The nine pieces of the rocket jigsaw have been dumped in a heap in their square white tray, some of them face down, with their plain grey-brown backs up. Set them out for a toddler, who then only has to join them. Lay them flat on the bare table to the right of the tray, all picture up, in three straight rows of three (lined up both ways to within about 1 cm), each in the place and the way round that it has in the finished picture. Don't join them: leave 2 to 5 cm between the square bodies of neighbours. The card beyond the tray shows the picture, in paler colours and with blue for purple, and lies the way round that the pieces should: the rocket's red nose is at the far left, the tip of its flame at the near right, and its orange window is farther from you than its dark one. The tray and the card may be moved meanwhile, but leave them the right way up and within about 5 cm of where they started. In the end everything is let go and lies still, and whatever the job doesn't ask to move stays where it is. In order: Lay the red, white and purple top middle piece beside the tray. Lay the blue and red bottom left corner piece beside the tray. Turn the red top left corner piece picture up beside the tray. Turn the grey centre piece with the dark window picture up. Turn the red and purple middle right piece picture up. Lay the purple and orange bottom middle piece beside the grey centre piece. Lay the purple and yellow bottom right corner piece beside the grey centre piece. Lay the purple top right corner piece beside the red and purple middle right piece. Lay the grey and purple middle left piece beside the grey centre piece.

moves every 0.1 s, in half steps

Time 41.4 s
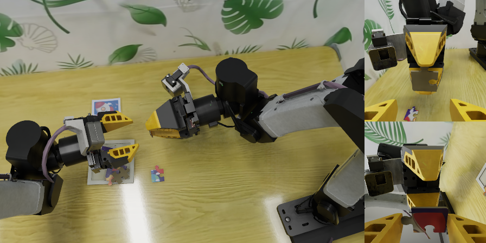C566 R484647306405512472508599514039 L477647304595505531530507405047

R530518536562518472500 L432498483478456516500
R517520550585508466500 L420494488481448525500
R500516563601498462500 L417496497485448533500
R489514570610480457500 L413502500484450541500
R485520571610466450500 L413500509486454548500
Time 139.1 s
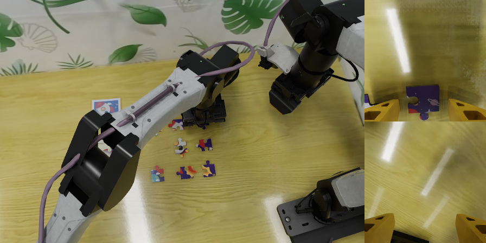C566 R560654328498600500575502566055 L515685329507599508599492510044

L496506492
L497504495
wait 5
L503486505503500499500
L509472511506500496500
L514458515509500492500
L518442521512500489500
L504432514512500489500
L487422508512500489500
L445416488505466491500
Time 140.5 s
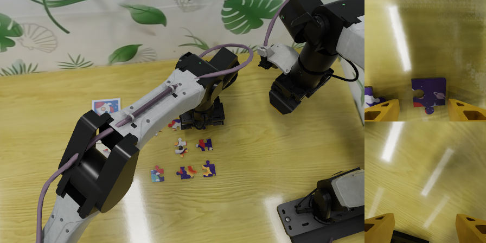C566 R560654328498600500575502566055 L513685326506600506599493511044

L414408479504432489500
L390414476501402490500
L375426477501384492500
L373444476500378494500
L374458472499376496500
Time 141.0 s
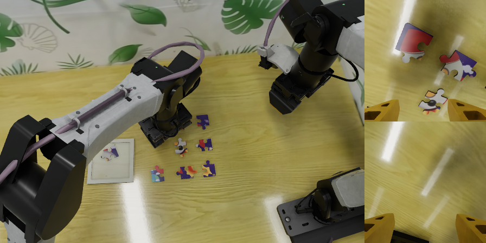C566 R560654328498600500575502566055 L490677316502600503576497564044

L375466470501376496500
L372470472503374499500
L378476474503380499500
L386482474504384501500
L414486486506408502500
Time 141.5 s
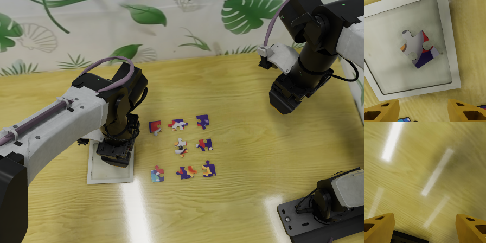C566 R560654328498600500575502566055 L465678306498600496513504599044

L439488494508430501500
L465498509511458499500
L474506514511476499500
L482508517511488499500
L482508515508492501500
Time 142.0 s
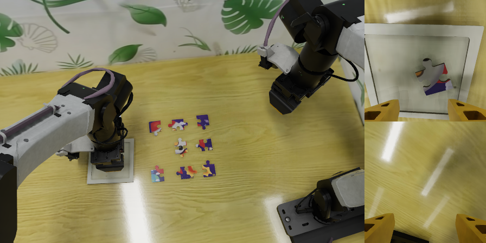C566 R560654328498600500575502566055 L461681305499600498491502600044

L484500511506494502500
L485496512506496502500
L485494512504496501500
L485494512504496501500
L485494512504496501500
L485494512504496501500
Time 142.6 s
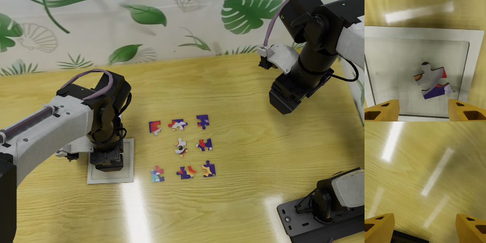C566 R560654328498600500575502566055 L460682305499600498490502599044

L488494511
L493494508
L497494508
L500494506
L500494506
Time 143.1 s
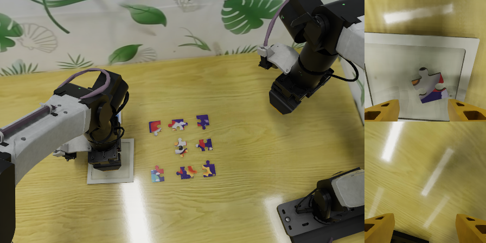C566 R560654328498600500575502566055 L458682306498600498489501599044

L501494504
L501494504
L503494505
L503494505
L503494505
L503494505
L503494505
L503494505
L503496505
L501496503
L501496503
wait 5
L496506499
L494512500500498500500
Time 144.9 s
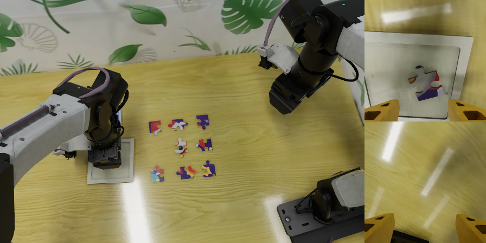C566 R560654328498600500575502566055 L459681307498600500488499599044

L492514499
L490520492
L489526488
L491526484
L489530477492500504500
